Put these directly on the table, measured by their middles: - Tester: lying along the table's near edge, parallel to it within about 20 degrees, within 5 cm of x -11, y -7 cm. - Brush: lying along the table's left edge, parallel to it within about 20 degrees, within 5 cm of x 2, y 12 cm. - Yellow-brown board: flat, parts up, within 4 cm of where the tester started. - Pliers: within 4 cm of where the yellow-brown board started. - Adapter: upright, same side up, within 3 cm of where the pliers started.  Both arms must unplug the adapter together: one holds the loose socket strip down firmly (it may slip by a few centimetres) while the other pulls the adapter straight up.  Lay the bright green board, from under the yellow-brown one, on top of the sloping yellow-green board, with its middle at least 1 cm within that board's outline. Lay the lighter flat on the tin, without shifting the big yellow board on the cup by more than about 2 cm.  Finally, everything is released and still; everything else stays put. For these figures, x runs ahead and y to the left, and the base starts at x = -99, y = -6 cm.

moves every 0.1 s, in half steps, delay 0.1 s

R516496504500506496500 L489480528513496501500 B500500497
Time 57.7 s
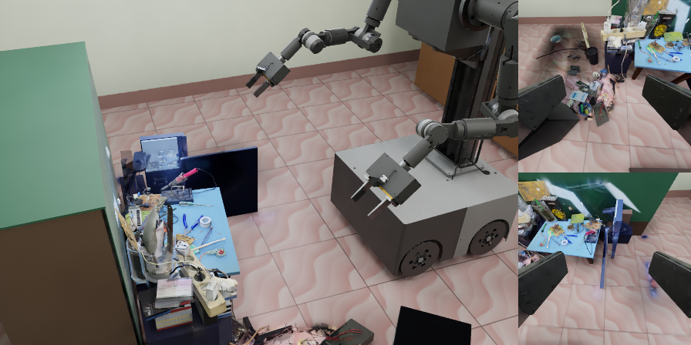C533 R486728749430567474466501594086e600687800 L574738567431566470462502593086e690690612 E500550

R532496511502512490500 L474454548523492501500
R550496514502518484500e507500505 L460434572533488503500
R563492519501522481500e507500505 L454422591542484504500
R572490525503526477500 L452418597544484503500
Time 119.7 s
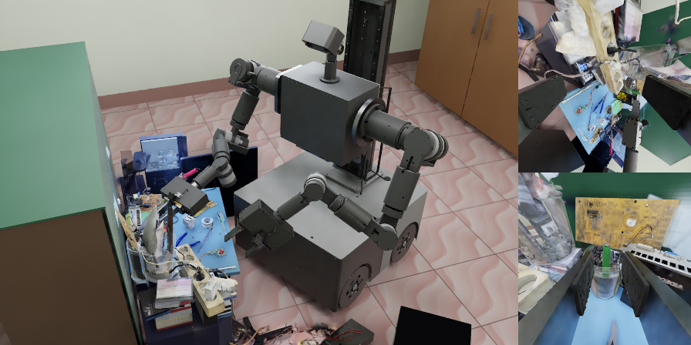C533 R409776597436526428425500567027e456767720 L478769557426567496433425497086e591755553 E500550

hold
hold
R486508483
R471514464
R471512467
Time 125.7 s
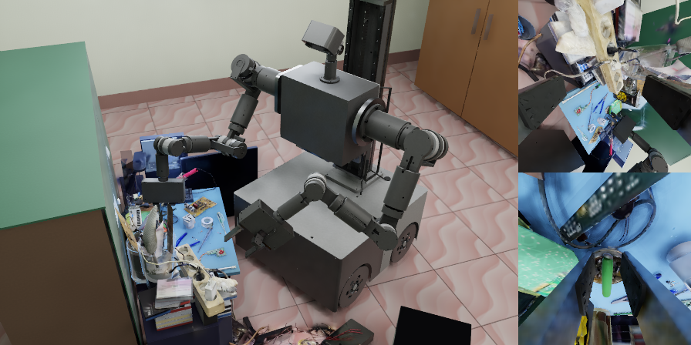C533 R405818645500597474600500500025e457764702 L478769557426567496433425497086e591755553 E500550

hold
R500472500
R500444500
R527422490507484504500
R557410484517468509500
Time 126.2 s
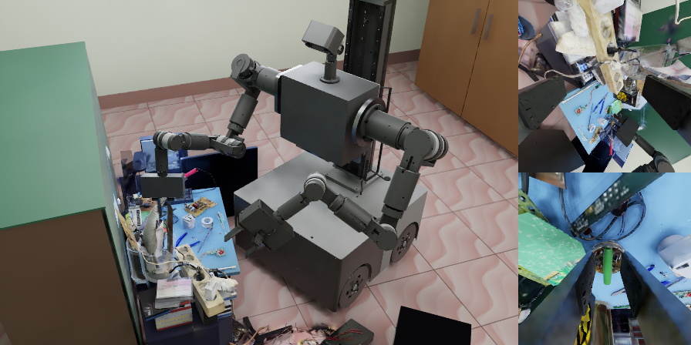C533 R406810645500597475600501502025e456762700 L478769557426567496433425497086e591755553 E500550

R584414477524456513540
R598426474530450513540
R586438474525454512538e503468458
R569448477518464510521e496470470
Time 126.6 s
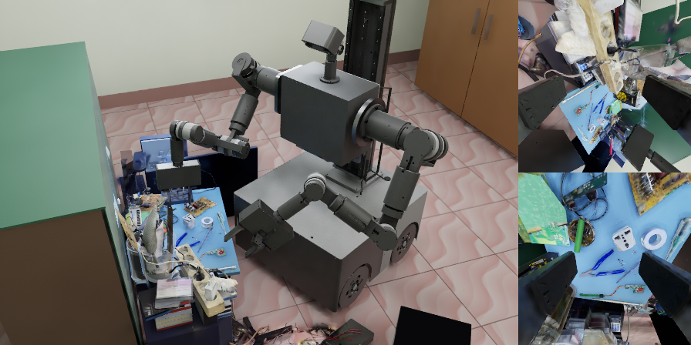C533 R423792640496600492594506535073e458756689 L478769557426567496433425497086e591755553 E500550

R547468488513476507505
R528480492508484503500
R513492496504492501500
R503498497e490498504
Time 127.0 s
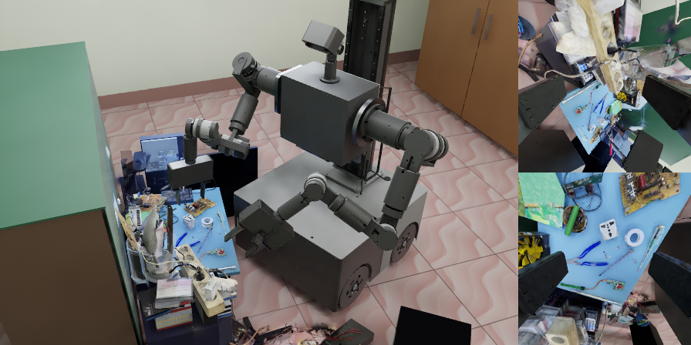C533 R432786638493600500587506549086e458752685 L478769557426567496433425497086e591755553 E500550

Re489498506
hold
hold
hold
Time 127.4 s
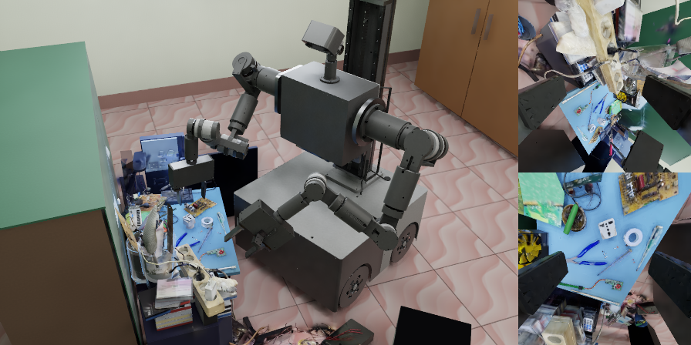C533 R433786638493600501586506551086e457752685 L478769557426567496433425497086e591755553 E500550

hold
hold
hold
hold
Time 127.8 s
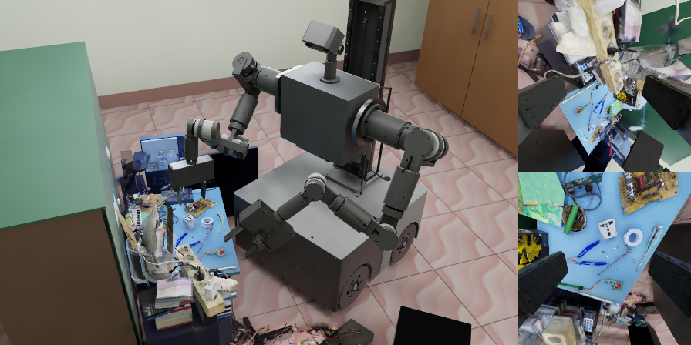C533 R433786638493600501586506551086e457752685 L478769557426567496433425497086e591755553 E500550

hold
hold
hold
hold
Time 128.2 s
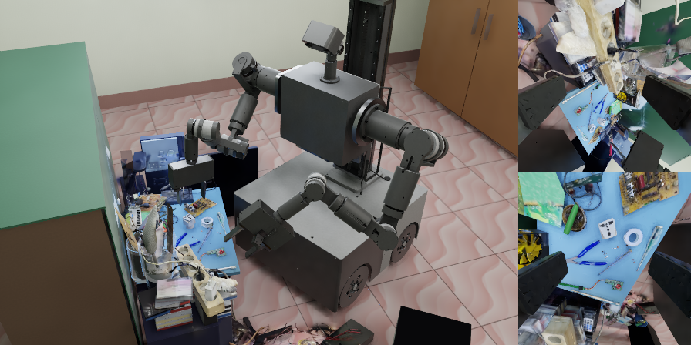C533 R433786637492600501586506551086e457752685 L478769557426567496433425497086e591755553 E500550

hold
hold
hold
hold
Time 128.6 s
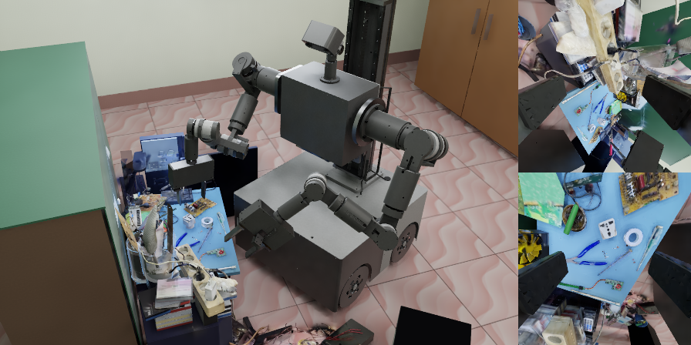C533 R433786637492600501586506551086e457752685 L478769557426567496433425497086e591755553 E500550

done
